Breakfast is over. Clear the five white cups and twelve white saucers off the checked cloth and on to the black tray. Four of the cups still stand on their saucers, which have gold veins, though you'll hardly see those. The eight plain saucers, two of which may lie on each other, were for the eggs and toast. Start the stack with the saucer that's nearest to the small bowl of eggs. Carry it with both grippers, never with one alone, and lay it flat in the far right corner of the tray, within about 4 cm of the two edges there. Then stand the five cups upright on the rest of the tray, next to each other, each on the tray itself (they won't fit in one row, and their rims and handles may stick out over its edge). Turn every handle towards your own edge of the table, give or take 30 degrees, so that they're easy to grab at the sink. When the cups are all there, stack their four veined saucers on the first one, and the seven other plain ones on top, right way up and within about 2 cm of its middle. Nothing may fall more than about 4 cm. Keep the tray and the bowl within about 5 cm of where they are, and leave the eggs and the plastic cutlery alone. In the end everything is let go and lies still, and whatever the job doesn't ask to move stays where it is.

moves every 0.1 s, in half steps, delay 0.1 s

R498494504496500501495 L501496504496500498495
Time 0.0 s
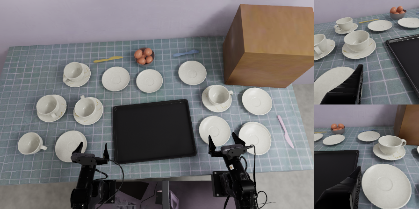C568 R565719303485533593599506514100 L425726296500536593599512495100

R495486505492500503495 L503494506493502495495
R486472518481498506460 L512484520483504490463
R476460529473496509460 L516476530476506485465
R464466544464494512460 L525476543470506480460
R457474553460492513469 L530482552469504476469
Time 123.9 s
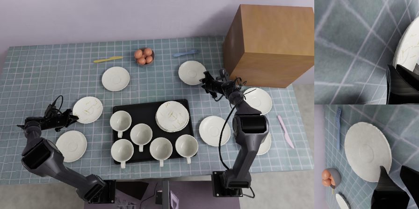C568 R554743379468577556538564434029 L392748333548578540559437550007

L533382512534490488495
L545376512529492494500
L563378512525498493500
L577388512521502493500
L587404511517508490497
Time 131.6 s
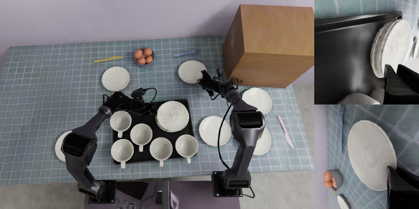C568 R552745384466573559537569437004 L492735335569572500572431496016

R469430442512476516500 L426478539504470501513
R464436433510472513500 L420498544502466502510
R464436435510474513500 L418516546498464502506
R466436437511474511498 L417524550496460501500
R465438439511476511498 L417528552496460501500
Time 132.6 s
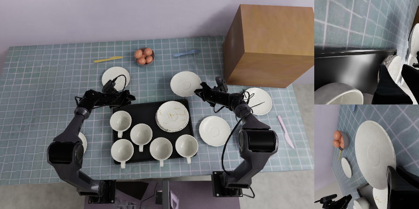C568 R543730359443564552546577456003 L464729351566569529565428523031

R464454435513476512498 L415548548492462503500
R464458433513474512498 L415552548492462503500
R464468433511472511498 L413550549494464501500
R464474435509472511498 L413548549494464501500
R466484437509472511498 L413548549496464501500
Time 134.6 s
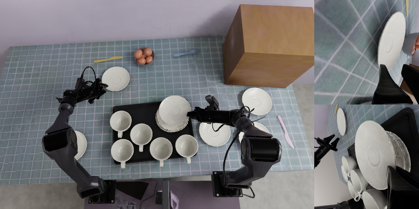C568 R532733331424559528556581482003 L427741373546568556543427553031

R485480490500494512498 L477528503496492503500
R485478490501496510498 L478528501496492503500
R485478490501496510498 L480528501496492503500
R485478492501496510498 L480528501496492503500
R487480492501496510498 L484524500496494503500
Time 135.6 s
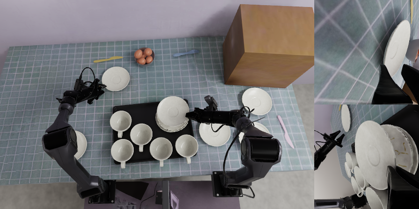C568 R530731329420555526552584484003 L424745374543570557542428556031

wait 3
R500508500 L503504504
R500514500 L505508507
R500526500 L510516513
R500540498 L518520520
R501544496 L521520525
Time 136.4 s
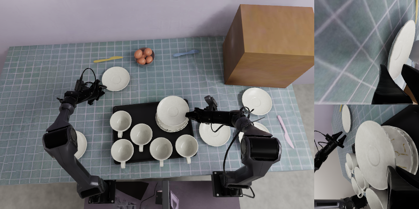C568 R530732330420554526551584483003 L425748374542571556542430558031

R502542496 L519516527
R502536498 L515512522
R502532498 L510508517
R502524498 L508500513504502501489
R502518496 L507500509502502500489
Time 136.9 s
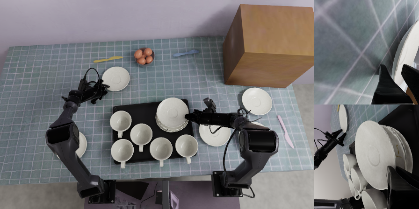C568 R530737329420553527551585483003 L427752376542571556542430557028

R501516494497500492514 L507498507502502500474
R501516492493498489513 L507494507502502500479
R503518492491498479509 L505498505502502500493
R505518493490498470500 L504504501500500498494
R510514497491500463500 L504504501500500500494
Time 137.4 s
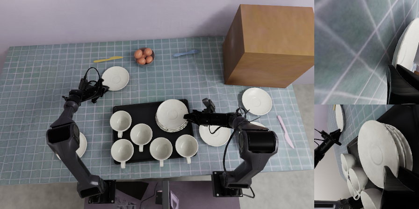C568 R529738329422558525554582481015 L427751377542570557542429556007

R516512502493502461500 L502504500500500498494
R533510498496502467500 L504492501
R547508496499502474500 L504480501502500496494
R551486494502502484500 L506454503509500491494
R555464497503504488500 L507426505516500488494
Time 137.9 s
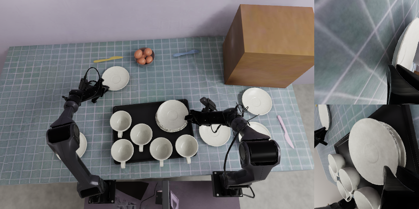C568 R532737327433571521568570478015 L427751378543570557542429556007

R567468498501512492509 L527414493516506486494
R578480502499520494509 L545414481516514488495
R590498507499528494513 L561428467511522489500
R594510506499530494509 L575432463511526491500
R594514504497532494505 L579432462511528493497
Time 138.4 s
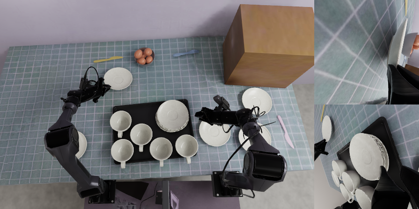C568 R545730328437571531565570471030 L433743375550565558540424551004

R594516504497530492500 L577434461511526493497
R594514504497530492500 L573434463511526493497
R595516502497530494500 L571436463511524493497
R595516500497528496500 L569436462511524493497
R595516498497528496500 L570436460511526493497
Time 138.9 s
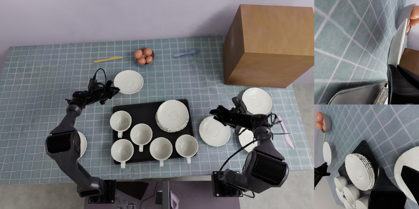C568 R562730330446572544557570457032 L447737367560562551544422543004

R593518498497526496500 L570436460511526493497
R595520500497526496500 L570438458511526493497
R595520502497524496500 L570440456511528495497
R596518502497524496500 L570444456511528495497
R596518502497522496500 L570444456511528495497
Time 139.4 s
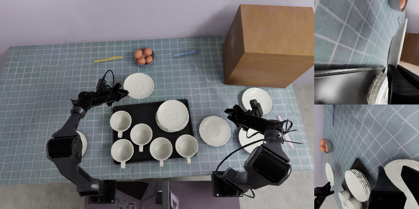C568 R580730331455571554547570446032 L460731360568559543548419535004

R597518500497520496500 L570446455511528493497
R595520498497518496500 L568448454511530493497
R595522498497518496500 L569452452511532493497
R595524498497516496500 L571456453509532493497
R595524498497514496500 L571458453509532493497
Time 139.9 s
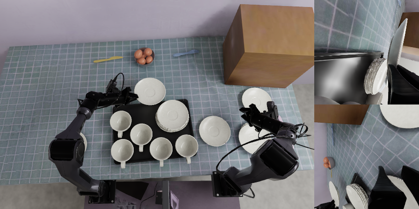C568 R598731333463571561538571440032 L473727352576557531551418525004

R593526496499514496500 L571464453509532495497
R594526494499512496500 L569468452509534495497
R594530494497512496500 L566478456509534495497
R593530496497512496500 L566486458507534495497
R585536495497510496500 L559492463507532495497
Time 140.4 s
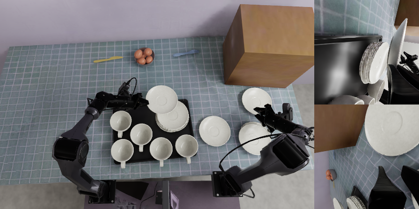C568 R615734334470570565532572438032 L486727343581556517554417514004

R573538493496506498500 L548492468507528495497
R560536491496504498500 L538490475507522495497
R549536492 L531486480505518495497
R541534491494502497500 L526484483505516495497
R535534490494502499500 L524482485505516495497
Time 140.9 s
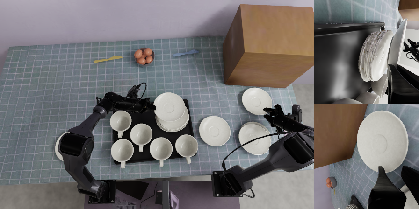C568 R627738335473569567528572437032 L494731338582556506556417506004

R530532490 L520480484505514495497
R526530489 L518478486505512493497
R522526489 L516476488505512493497
R522526489 L516476488505512493497
R522528489494502497500 L518476488505510493497
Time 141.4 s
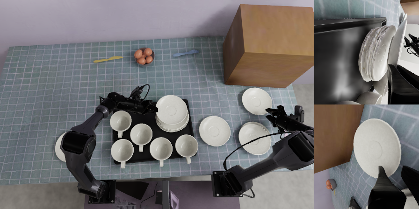C568 R631740335472569567527572436032 L496732337582557501556418503004

R522530489 L518476488505510495497
R518526488 L515474490505510495497
R515522490 L511474493505508493497
R515520490 L509472495505506493497
R513520490 L509472495503506492497
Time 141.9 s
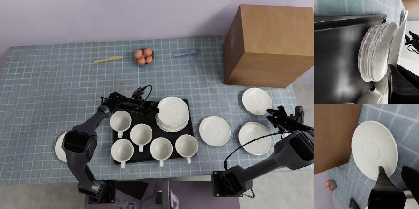C568 R632742335472569567526572436032 L497733336582557499557418502004

R513520490 L509472495503506492497
R513520490 L507472495503504492497
R513516492 L506474497503504494497
R511512493 L504480499
R506506497 L502484500
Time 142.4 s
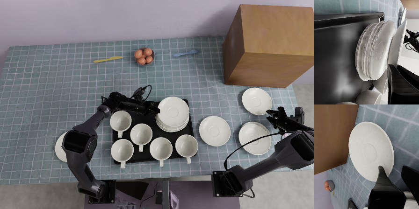C568 R633743334473570566527571435032 L498732335583555498555417500004

R502502498 L502488500
L500494500
hold
hold
hold
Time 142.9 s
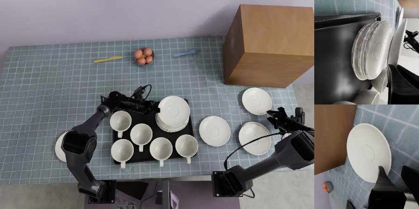C568 R634744334474571565527570434033 L498730335584554498554416499004

hold
R498506504 L498506500
R497510508 L494512499500504500497
R492518515 L492524499500506500497
R487524525 L488536500500508500497
R484526528 L488544502500506502497
R485526526 L490544503498504502497
R488522519 L494538501
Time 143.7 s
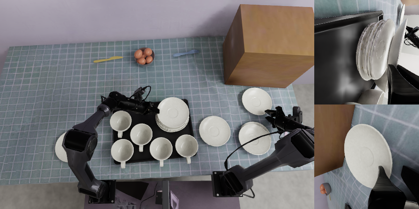C568 R633748336474572565528570434033 L497733335584554495554416495004

R491520511 L494534499
R491514507501500504488 L494526499
R491508505501500504488 L494522499
R491504505499500504473 L494520499497500508514
R491502505499500504478 L494522497497500512511
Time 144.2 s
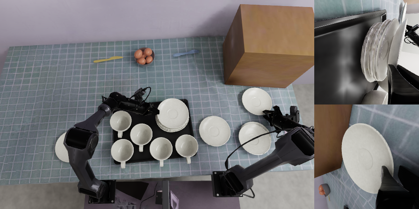C568 R633751338474571565528570434015 L497735335584554494553416495006

R491502505499500504492 L494524497497500522506
R491502505499500504494 L494524497500500530500
R491502505499500504494 L492520503503498537500
R494502503500500502494 L487516508507498541500
R494490503504500502494 L470512510508496533500
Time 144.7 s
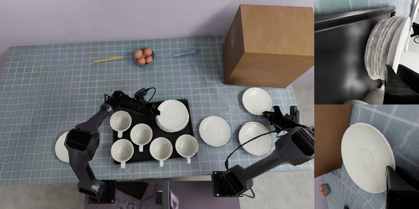C568 R633750338474571565528570435007 L497737334576565492565424495015

R496480503505500505494 L456512513507496525500
R495456505509502505494 L450488514506496515500
R497434508512502503494 L448466514503496508500
R499412508514500502495 L438460496503494506513
R503400506516500500495 L430468479503494504513
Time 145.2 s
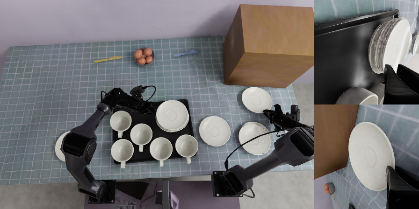C568 R631746339473569567525573436005 L491731335569572496572431493017

R504392502518500500500 L423488468501492506513
R500386502518500498500 L418504461499490506507
R500410502514500498500 L441514472499494506500
R486414500514498498497 L439516472499492506500
R474412497514496498497 L434514467499490506500
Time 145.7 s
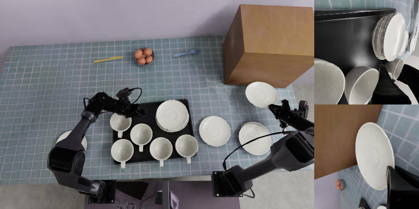C568 R631730340473563573523578441004 L478724329569572501572431495033

R455424492512494500497 L422514460499486504500
R437442490510492501497 L419514457501484504500
R427464491508490501497 L419516457501482504500
R420474494506488501497 L419516455503480504500
R418476498508488499497 L418516459503478504500
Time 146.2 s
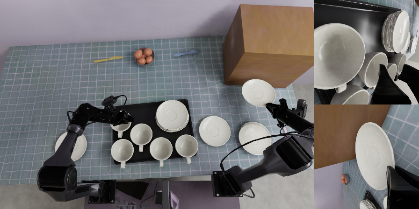C568 R621722338470561574524579444004 L464723321568572510573431501033

R420476498508488499497 L418518463503474504500
R422476498508490497497 L414520475503472504500
R426476499508490497497 L411520483505470507500
R428478499510490497497 L408522494505468507500
R428478499510488497497 L407522498503468506500
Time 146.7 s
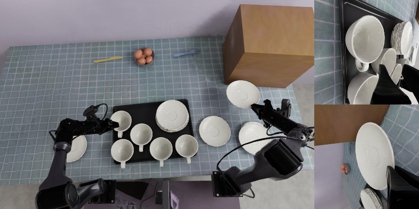C568 R604721337463560571527580447004 L447723315563572527572432512033

R428478497510488497497 L407524500501468506500
R428478497508488497497 L409524501499468506500
R428480499508486497497 L410524491499466506500
R426480499510486497497 L411524483499466506500
R426482497510484497497 L415524469497464506500
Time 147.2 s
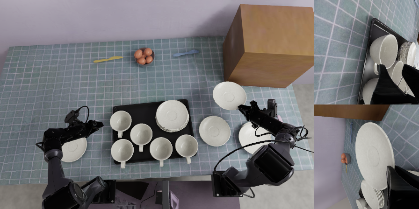C568 R588720335456558568531581451004 L429724316552573544570434526033

R426482497510484499497 L416526461497460506500
R426484497510482499497 L421526452497458506500
R426484499510480499497 L424528448495456505500
R426486499510478499497 L431530443495454505500
R424486496508478499497 L433530439495454505500
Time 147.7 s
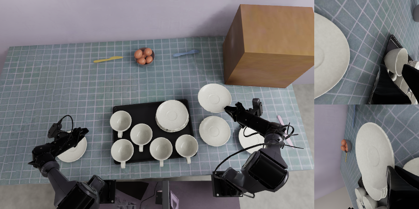C568 R572720333447557563537582457004 L412726308534574558562436545033

R424488496508476499497 L438532436495452505500
R424490496508476501497 L442532434494452503500
R424492496508476501497 L450534433494452503500
R426494497508474501497 L454534432494452501500
R426498497508474501497 L462536433494452499500
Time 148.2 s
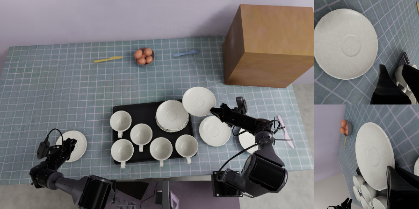C568 R556721332436556553543583464004 L399730296508576565546439565033

R426502497506472503497 L466538433492452497500
R428506497506472503497 L474544434493452491500
R432506497506474503497 L478546437496454487500
R457498505508482501497 L490536454497470490500
R463498507508484501497 L496536465500476484500
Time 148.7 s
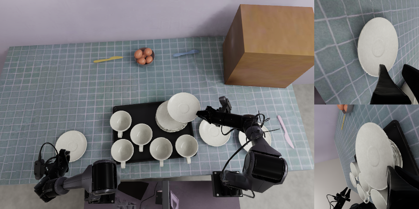C568 R541724329426556538549583472004 L392735284488577563521440577033

R463498507506484501497 L500538470501478480500
R465498508506486501497 L502538472501478478500
R467496506506486503497 L503536476503482478500
R473496507508490503497 L505534480503486478500
R477494507508490503497 L506530483503488480500
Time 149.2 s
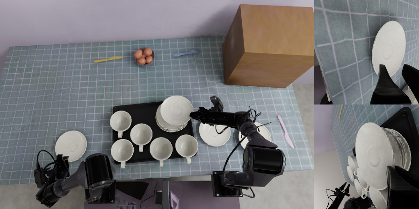C568 R534727328423556530551583476004 L391739279486577562505438578033

R479492507508492503497 L506528485502490482500
R483490508508492503497 L508526487502490484500
R483490508508494503497 L507526489502492484500
R483490508508494503497 L509526489502490482500
R485490508508494503497 L509526489502492484500
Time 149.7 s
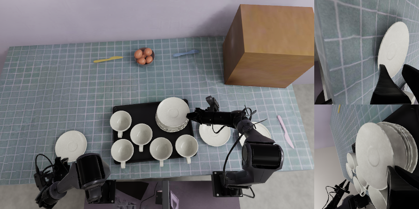C568 R530729327422556526552583479004 L391741278488576564496435576033

R491488509508496503497 L509522489500494488500
R495486509508498503497 L509518491499496490500
R497484510508498503497 L509518493499498492500
R497484510508498503497 L509518493499498492500
R497484510508498503497 L509516493499498492500
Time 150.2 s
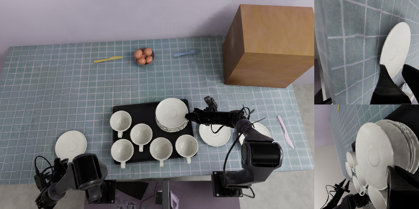C568 R529730327421556525553583480004 L391742277489576564492435575033

R497484508508498503497 L507514495
R497486506506498503497 L505510495
R498488504 L503508494
R496490501 L501504496
R496492499
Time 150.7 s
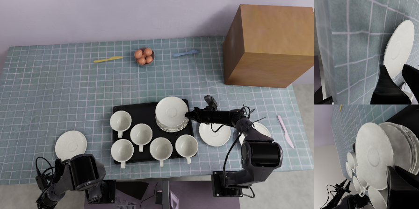C568 R529729329421555526552583482004 L392744277490576564489435575033

R498494498
R500496498
hold
hold
hold
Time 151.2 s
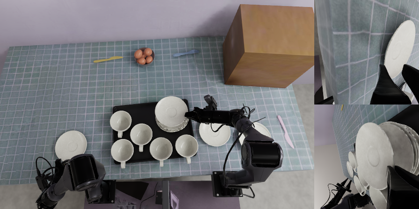C568 R529728328420554526552584483004 L392744276490576564489435576033

hold
R502512500 L499506504
R502524500 L501510508
R502536500 L500518516
R504546499 L497524524
R504544497 L495526526
R504540497 L493526521
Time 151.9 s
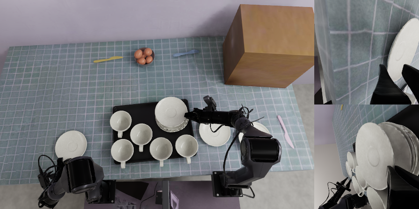C568 R528731329420554526551584485004 L392748278491577563489436576033

R504528499 L494520515
R504522497 L495518509
R503518494495502493514 L497510508502500502488
R503520492491500489511 L497504506502500502488
R505522493489502478507 L499500504502500500473
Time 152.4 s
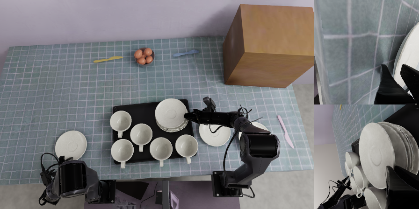C568 R528734329420553526551584485011 L391752280491577564489436576025

R505522493488500470500 L499498504500500500478
R510518497490502465500 L499498504500500500492
R516516500491504461500 L500502500498498500493
R531514498494504467500 L500502498498498500493
R543512493497504475500 L500502498498498500493
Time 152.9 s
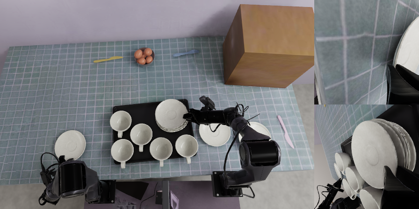C568 R528735328430568522565574480015 L391751281491576565491435575007

R547498492498504484500 L498492500502498500493
R547486496499504490500 L498480502506498501494
R543478495501502492500 L498456504509494505494
R540474499505500493500 L495432507511494509494
R546484504507500489512 L498416516506494513495
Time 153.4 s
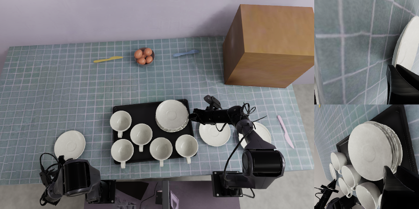C568 R535730326434572522569570481015 L391748281488575566490433574006

R550498506510498487512 L501408524504494517500
R541508507507500489506 L503426523502496512500
R544510504510498487507 L515430542509508509500
R548506502512500487507 L523430557511516507497
R540508499509500489500 L520442549511516505497
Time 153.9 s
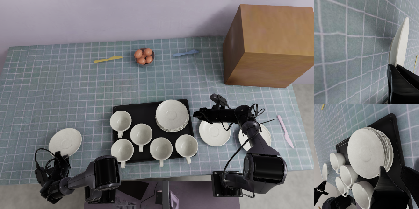C568 R541727327436572526572568487031 L391736285479573565492433574004

R541510493507502489500 L525448554512524500497
R544510487508504487500 L530450562515534496497
R550510484508506487500 L541448572515544494497
R555512483508506487500 L547450575515548492497
R553514479508506487500 L553454573514548488497
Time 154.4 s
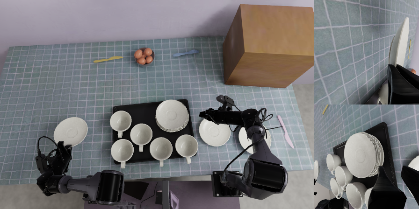C568 R549725326440573533575566491032 L397728295494571571506430571004

R553514477506508487500 L557456572514548488497
R552516474504510486500 L564460569514548486497
R550518474504510486500 L569462563512548485497
R548522472502512488500 L576464556512546485497
R548524470502512488500 L580466551510546487497
